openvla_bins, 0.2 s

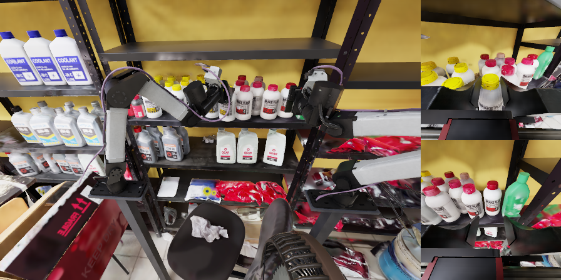R 342 -152 713, 13 -61 78, 99 5 -12, 62. L 77 -229 799, 56 -71 42, 80 33 -50, 47. Camera 443, -3 -81 -59

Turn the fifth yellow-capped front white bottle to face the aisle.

128 128 128 128 128 128 184 125 114 115 135 134 120 81
